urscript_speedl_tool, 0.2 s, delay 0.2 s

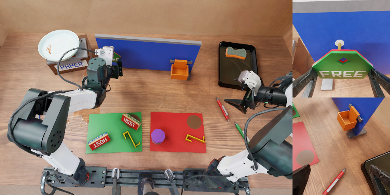R 338 622 343, -60 62 50, 52 -18 84, 94. L -149 656 516, 11 32 94, 99 1 -12, 81. Camera 799, 1 89 45, 100 -1 0

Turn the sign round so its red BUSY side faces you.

speedl(in_tool([0.161, -0.122, 0.142, 0.82, 0.13, 1.03]), a=5) # right
rq_move(0) # right
speedl(in_tool([0.027, 0.221, -0.048, -0.93, 0.59, 0.58]), a=5) # left
rq_move(144) # left
